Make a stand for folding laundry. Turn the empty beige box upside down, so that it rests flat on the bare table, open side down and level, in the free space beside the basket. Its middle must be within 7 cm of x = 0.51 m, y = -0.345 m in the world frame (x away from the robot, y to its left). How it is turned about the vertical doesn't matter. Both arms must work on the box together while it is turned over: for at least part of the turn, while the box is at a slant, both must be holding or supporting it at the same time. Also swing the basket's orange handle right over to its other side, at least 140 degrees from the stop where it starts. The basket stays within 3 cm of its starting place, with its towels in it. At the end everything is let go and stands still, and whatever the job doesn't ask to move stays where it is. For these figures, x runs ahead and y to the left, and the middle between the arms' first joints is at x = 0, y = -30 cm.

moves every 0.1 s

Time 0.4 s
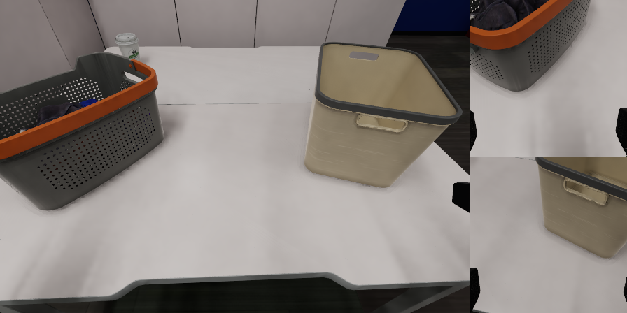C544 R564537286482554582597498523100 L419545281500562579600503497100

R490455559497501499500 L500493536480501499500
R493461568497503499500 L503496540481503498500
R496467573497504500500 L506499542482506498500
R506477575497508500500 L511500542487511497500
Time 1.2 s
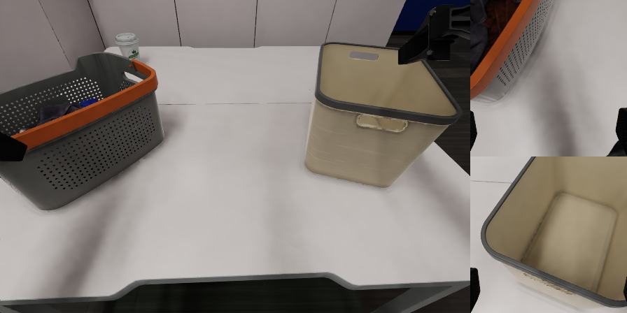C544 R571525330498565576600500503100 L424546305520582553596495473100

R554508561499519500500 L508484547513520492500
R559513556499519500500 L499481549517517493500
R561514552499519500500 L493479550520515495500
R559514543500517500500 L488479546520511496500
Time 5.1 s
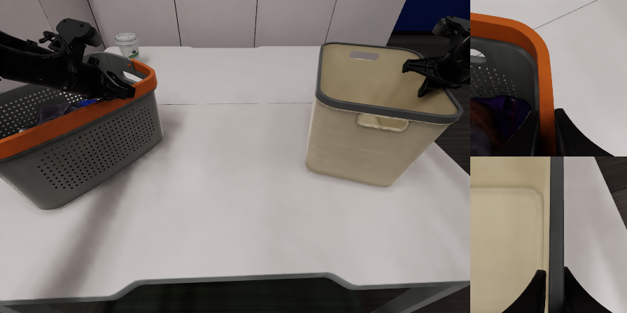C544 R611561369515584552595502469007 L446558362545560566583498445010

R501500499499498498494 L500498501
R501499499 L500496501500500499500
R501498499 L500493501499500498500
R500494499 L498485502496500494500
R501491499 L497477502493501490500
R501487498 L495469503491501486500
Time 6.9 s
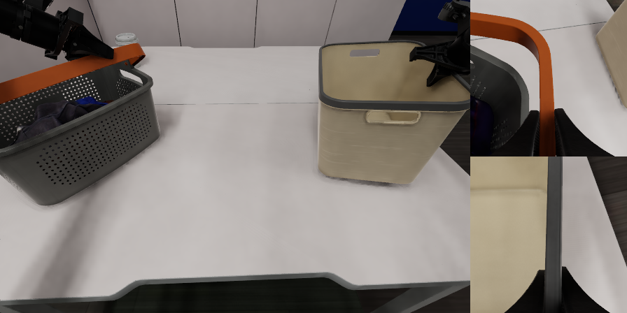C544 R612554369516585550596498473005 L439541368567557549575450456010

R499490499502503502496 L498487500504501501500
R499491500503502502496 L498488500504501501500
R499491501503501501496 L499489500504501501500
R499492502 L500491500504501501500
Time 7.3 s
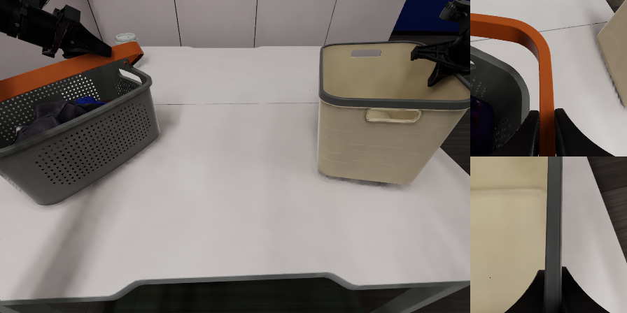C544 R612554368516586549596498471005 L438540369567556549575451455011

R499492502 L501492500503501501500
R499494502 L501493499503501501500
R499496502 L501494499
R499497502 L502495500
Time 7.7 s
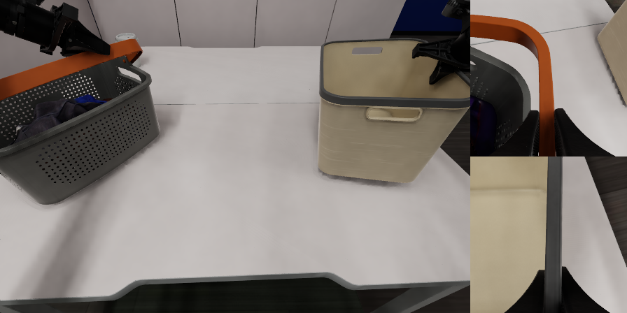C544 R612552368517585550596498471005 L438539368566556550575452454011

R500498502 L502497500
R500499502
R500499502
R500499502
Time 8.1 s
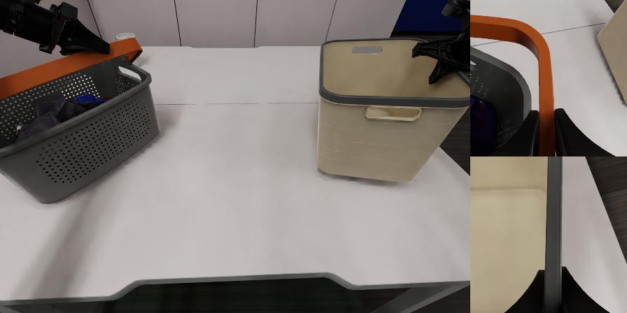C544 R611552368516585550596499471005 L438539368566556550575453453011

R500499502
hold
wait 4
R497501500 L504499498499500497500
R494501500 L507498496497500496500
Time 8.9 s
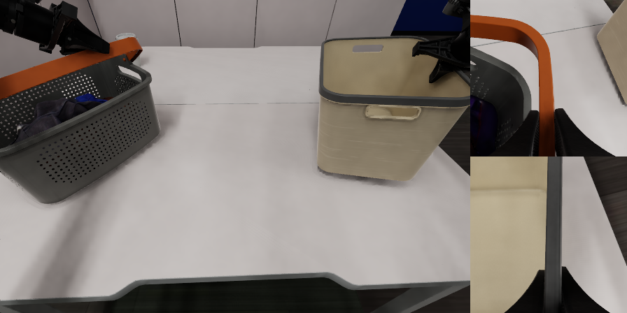C544 R612552369516584551595499470005 L438538368567555550575452453011

R488501499500498500496 L508501495495500493500
R482501499500497500496 L508505494493500491500
R474501498499495499496 L506509495492500491500
R470502497499495500496 L503512496491499491500
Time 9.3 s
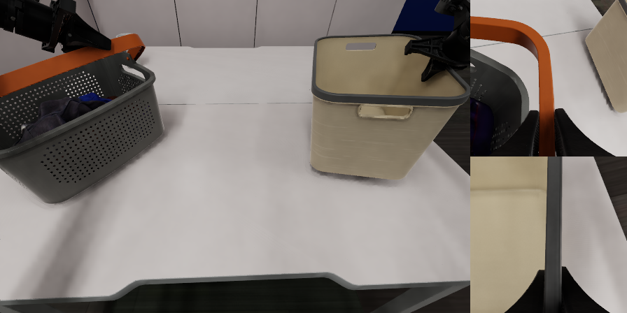C544 R606551369514584552596500473005 L440537368570552549572449453011

R468503497499495499496 L501514497493499494505
R469503496499495499496 L501515498494499497505
R470503497499495499496 L501519497496499501523
R470502497499496499496 L500525496496499505521
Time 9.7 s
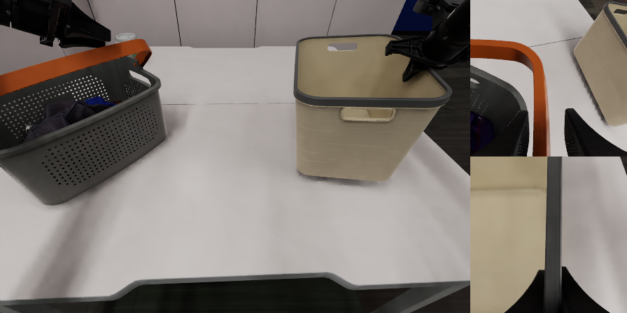C544 R595551369511584553598501478005 L440533368570549552571451450030

R470502497499496499496 L499531494499499514519
R470502497499496498496 L498536492500499521510
R470502497499495498496 L495538489504500531505
R470503497499495498496 L492538488506500538500
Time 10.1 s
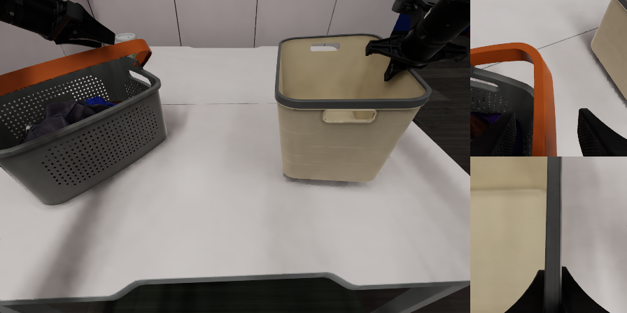C544 R585551369509584553598500483005 L441534366557557559580478445044

R471503497499495499496 L490538487508500541500
R471503497499495499496 L488538487508499542500
R471502497499495498496 L486534492508499539500
R471502496499496498496 L483529496507498535500
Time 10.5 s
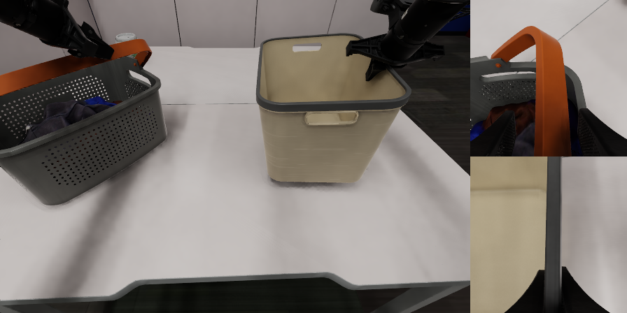C544 R574551369506584554599501488005 L438536363529564571577528443044

R471503496499496498496 L479520504503497524500
R471503496499496498496 L475512510500496514500
R472504495499495498496 L470506515495496505500
R472504496499495498496 L466503518492497499500
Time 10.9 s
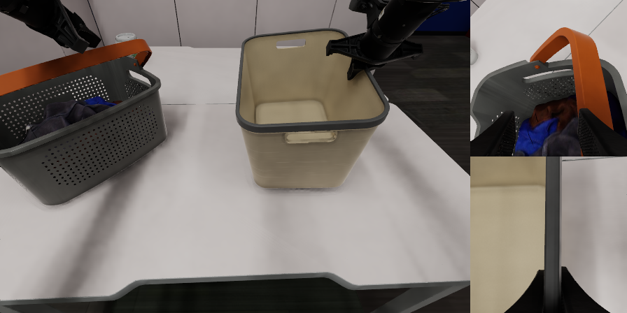C544 R564550369503583555600501492005 L431529367519560577572546447044

R473506496498495498496 L461509519489497498500
R474507496498495497496 L461516518488498497500
R475508497498495497496 L460524519488498497500
R477510498498496497496 L458528520488498497500
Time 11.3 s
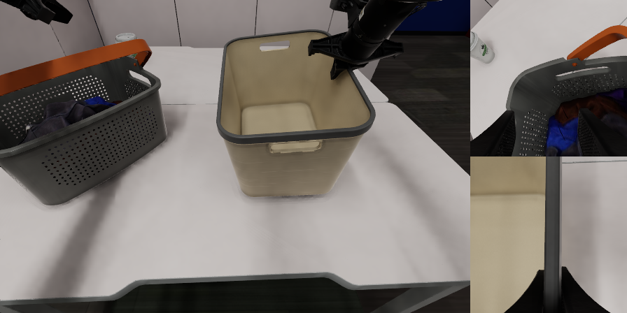C544 R554550368500583556600502497005 L419522374519561577572545447044

R479513498498496497496 L457533521489498497500
R482515499498497497496 L456537521489498497500
R486519499497497496496 L456543521488498495500
R490523500497497496496 L457548520487498493500
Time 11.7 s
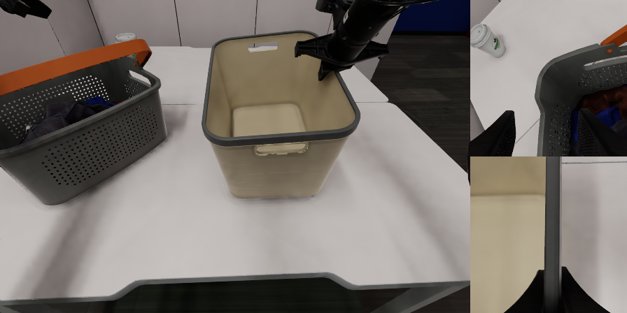C544 R548550368499583556600503499006 L405523382519562576572544446044

R495526500497497496496 L458554519486497492500
R498529499497497496496 L460557518486497492500
R500531498497498495496 L462561516487497492500
R501533498496497494496 L464563514488498493500
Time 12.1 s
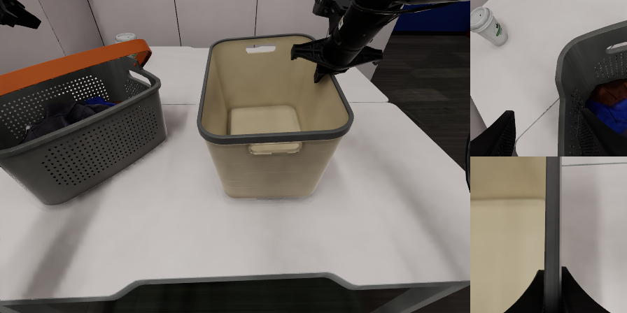C544 R547552369498581558600505497006 L393530388522564574574539445044

R502532497495497493496 L469564511489498494500
R501531496495496493496 L474563509489498494500
R501530495494496493496 L479561508489497495500
R501530495494495493496 L482559507490497495500
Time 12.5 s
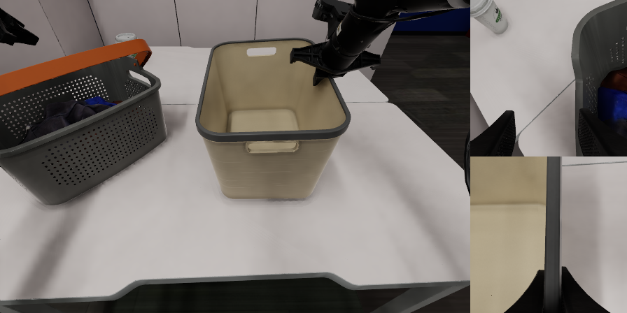C544 R547554369498581559600506496006 L385540392522565573574537444044

R501528495494495492496 L486555504490497495500
R502526495494495492496 L488550503491497495500
R502526494494495492540 L491543501492496495510
R502526494494495492540 L492538499492496495510
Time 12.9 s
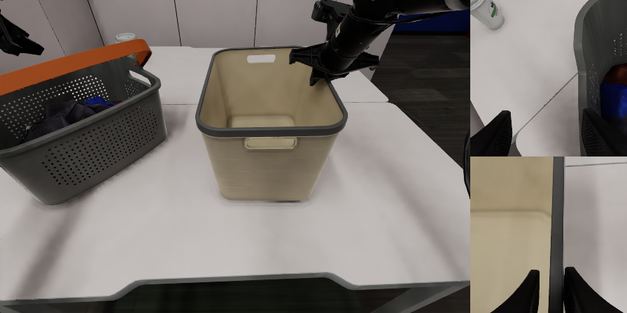C544 R547555369498581559600505497026 L384544394523565573573537443052

R503526494493495492539 L494536498491496495505
R502522494494497494519 L495537497490496495500
R503515495495498496505 L495537497490496495500
R504509496497500497500 L495537497490497495500
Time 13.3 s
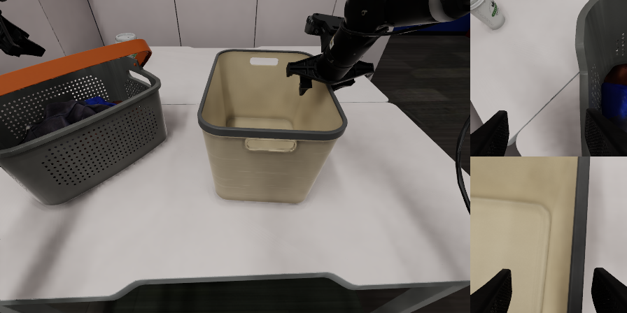C544 R547560369499583556600500501055 L383546394523565572574536443054

R503504497 L496533497491497496500
R503503497 L497523496494498497500
R502494495499501500505 L499506494496499498506
R501485494499501501505 L500491493499500499506
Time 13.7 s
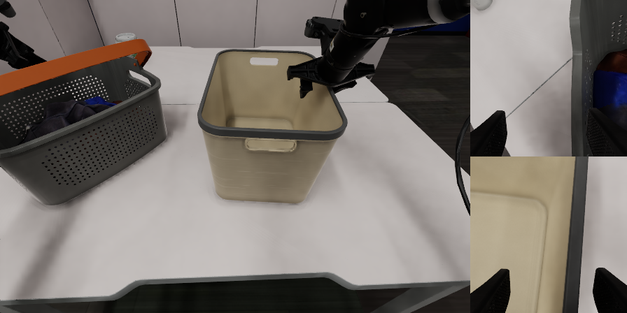C544 R548561367501584554600498501058 L383553393524570568576529443058

R500470492 L499476489
R499455491 L499465487
R498451491502500502500 L499459486
R498455491 L500461487
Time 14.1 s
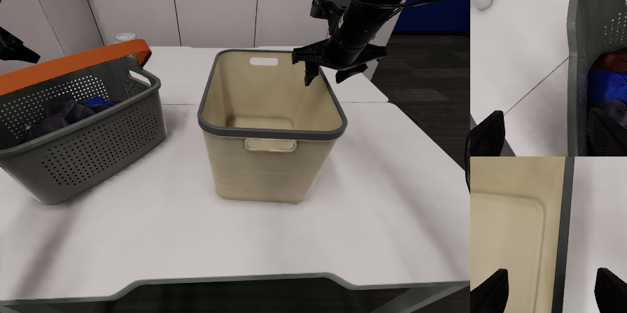C544 R548551365502585553600498501059 L382546389524570567577528443060

R498470493 L500473492
R498482496 L501483496
R498489498 L501489498
R498491499 L501490499
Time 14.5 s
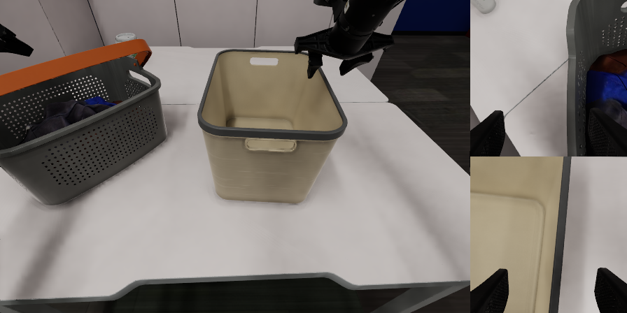C544 R548547364502585553600498501059 L382543388524570567577528443060

R498490500503500502500 L501490499
R498490500503500502500 L501490499
R498491500 L501492499
R498494501 L500494500
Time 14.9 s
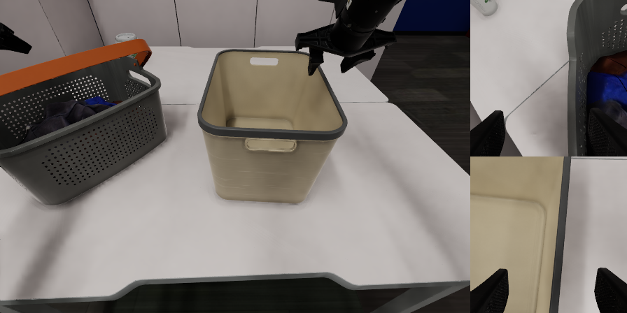C544 R548545364501584554600498501059 L382541388524570568577529443060

R498497501 L500496500
R499498501
R499498501
R499498502
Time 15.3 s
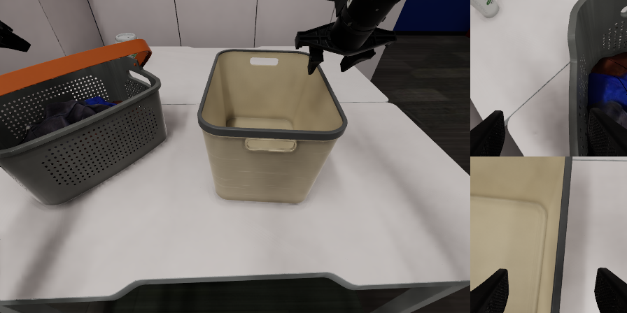C544 R547545364501584554600499501059 L382540388524569568576530443060

R500499501
hold
hold
hold
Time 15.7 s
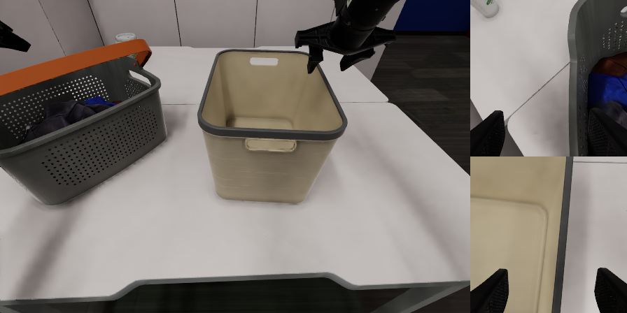C544 R547545364500584555600499501059 L382540388524569568576530443060

hold
L506496496500500501500
L512492492500500502500
L526482483500499504500
L538473478500499505500
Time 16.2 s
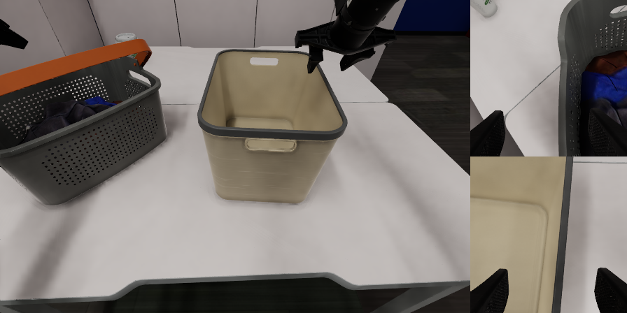C544 R547544364500584555600499501059 L386536383522570568576531443060

L549468474500498507506
L552467471501498507506
L553474467501498508500
L553480464500497509500
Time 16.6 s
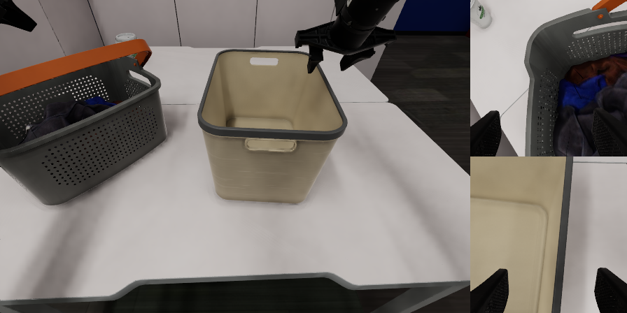C544 R547544364500584555600499501059 L404524372515572568573539443065

L554488462500497510500
L554492462500497510500
L550502465501497509500
L546510468501497508500
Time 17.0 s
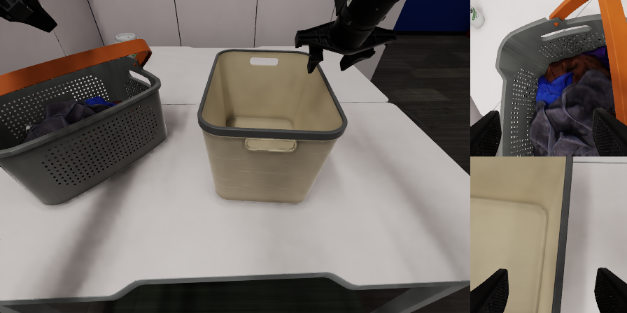C544 R547544364500584555600499501059 L422521358505573568569547444065

L538522476501498506500
L532531482501498505500
L522532496501499504500
L516531507502499502500
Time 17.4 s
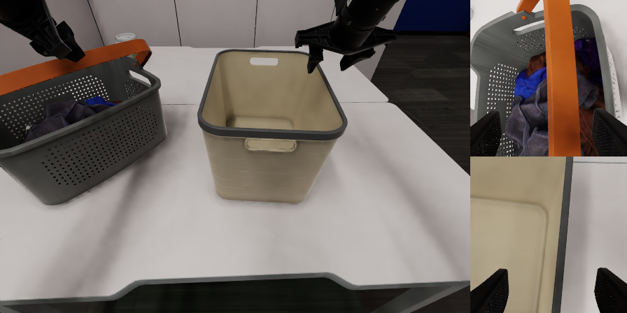C544 R547544364500584555600499501059 L431530351499574567567551445065

L508526518
L505528525
L504529527500501501496
L502529526
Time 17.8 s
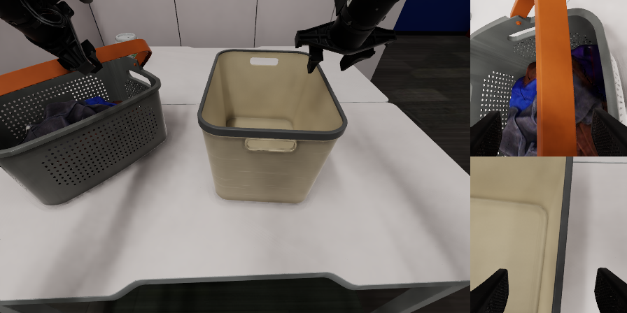C544 R547544364500584555600499501059 L433538358499573568566552446063

L501524521
L501518517
L501511511
L501507507
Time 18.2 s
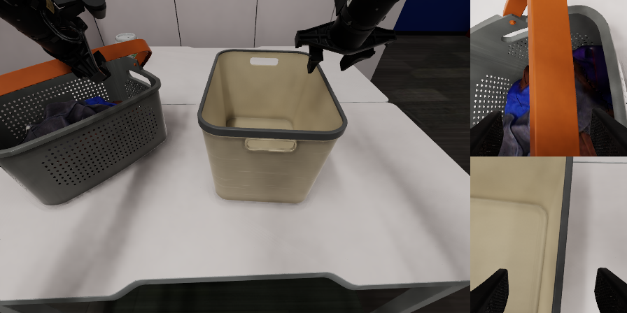C544 R547544364500584555600499501059 L434543361499573568566551445062

L501504505
L501504505
L501504504
L501504504
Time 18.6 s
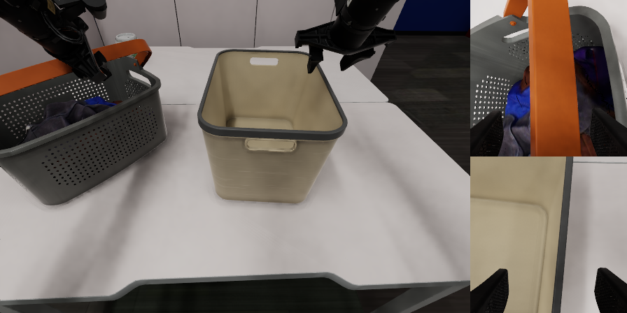C544 R547544364500584555600499501059 L434543362499573568566552446062

L500503503
L500502502
L500502501
hold
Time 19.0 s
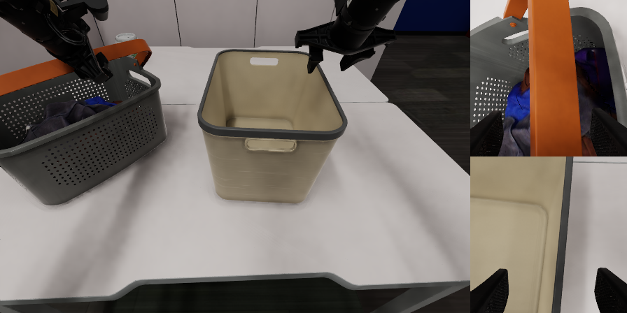C544 R547544364500584555600499501059 L434544363499573568566552446062

hold
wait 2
L498498501500500500494
L496497503500499500494
L493492506500499499492
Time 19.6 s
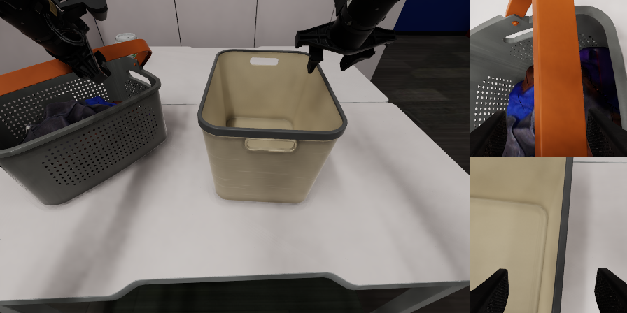C544 R547544364500584555600499501059 L433543363498573569567552447055

L491488508499500499494
L489486508498500498500
L488485508497501498500
L486485509497501497500
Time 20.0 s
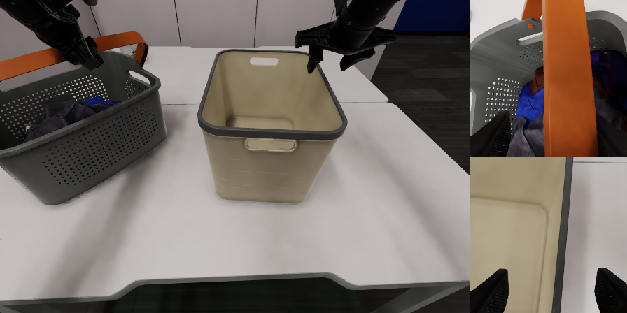C544 R547544364500584555600499501059 L429539367500574568568550446051

L485485509497501497500
L481485510497501496500
L479485511497501495500
L481487509497501495500
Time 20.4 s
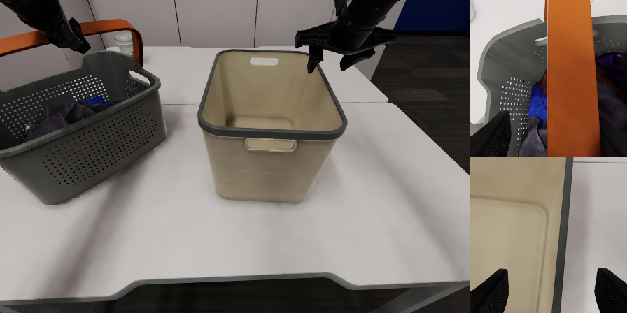C544 R547544364500584555600499501059 L423534371503575566571545445051

L486491506497502496500
L493495502498502498500
L498497500
L501498499
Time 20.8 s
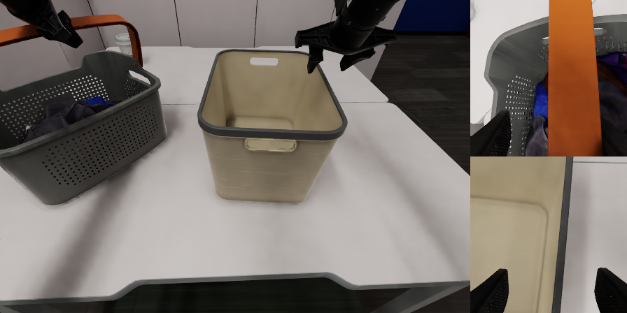C544 R547544364500584555600499501059 L420533373505576564571542444051

L501498499
L501498498
L501498498
L502498499
L502498499
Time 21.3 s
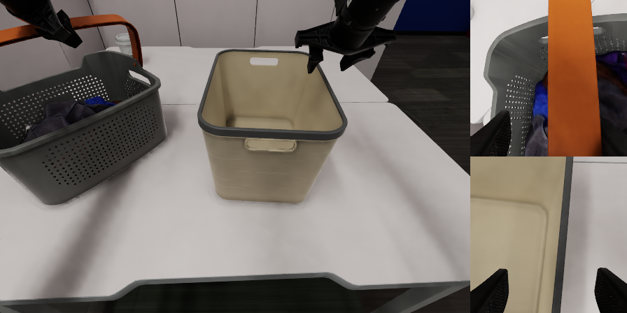C544 R547544364500584555600499501059 L420533373506577564571542444051

L501498499
L501499500
hold
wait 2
L496499502500500499500
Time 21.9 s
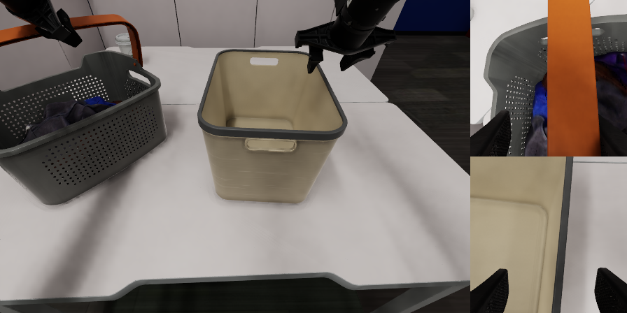C544 R547544364500584555600499501059 L420532373506577564571542443051

L491497505499500497500
L481495511499501495500
L472494515499501494500
L467497518499502493500
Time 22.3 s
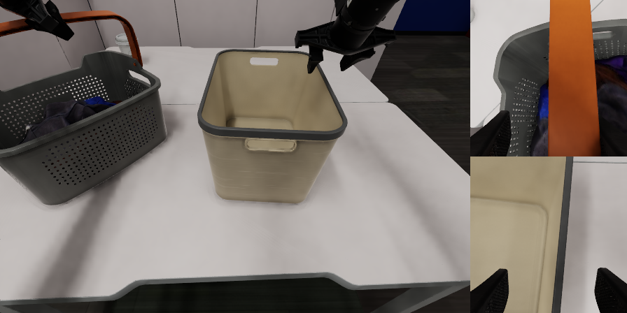C544 R547544364500584555600499501059 L414531377511577563573537443051

L465501518500502492500
L465506518501502492500
L466509518502503492500
L468513518503503493492
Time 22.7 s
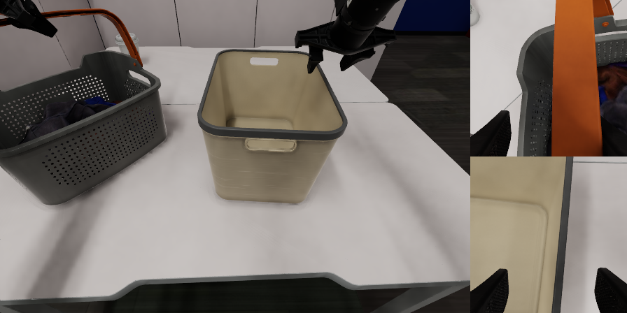C544 R547544364500584555600499501059 L402532383520574564575530442049

L469516517503503494492
L470520516503502495493
L471523515503502496500
L475524513502501498495
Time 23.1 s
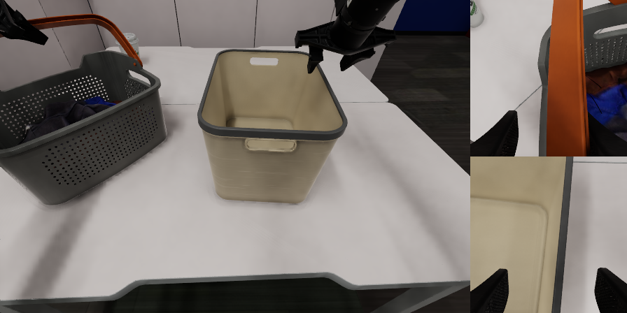C544 R547544364500584555600499501059 L393539388526571566576527441040

L479525513
L484525512
L487523511
L489522510
